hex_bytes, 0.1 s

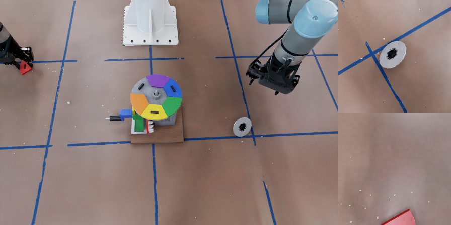R -600 795 593, 0 100 0, -97 0 -24, 47. L 353 626 398, 4 100 2, -89 3 46, 88. Camera 804, 4 90 43, 100 -4 0

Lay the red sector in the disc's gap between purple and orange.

7FF8047DB800800800E8080080080080080080000A
